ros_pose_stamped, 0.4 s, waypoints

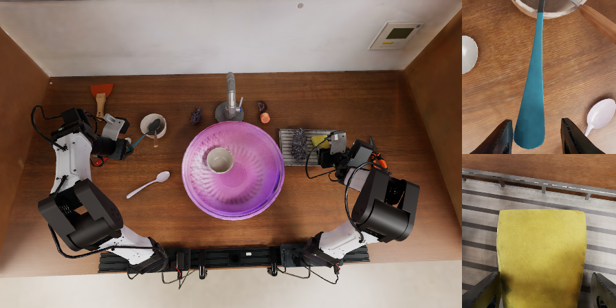R 380 -361 28, 73 10 -68, 14 -99 0, 58. L 357 364 122, 27 -25 -93, -30 -94 17, 34. Camera 28 25 915, 36 -2 -93, -3 -100 1
right_pose: {position: {x: 0.3801, y: -0.3615, z: 0.0285}, orientation: {x: -0.914, y: -0.064, z: -0.399, w: 0.026}}
right_gripper: {position: 0.0584}
left_pose: {position: {x: 0.3571, y: 0.3637, z: 0.1217}, orientation: {x: 0.973, y: -0.136, z: 0.154, w: 0.109}}
left_gripper: {position: 0.0340}

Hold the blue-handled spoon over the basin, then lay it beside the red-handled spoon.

right_pose: {position: {x: 0.3796, y: -0.3597, z: 0.0211}, orientation: {x: -0.919, y: -0.055, z: -0.390, w: 0.024}}
right_gripper: {position: 0.0500}
left_pose: {position: {x: 0.3600, y: 0.3652, z: 0.1128}, orientation: {x: 0.973, y: -0.135, z: 0.149, w: 0.115}}
left_gripper: {position: 0.0247}
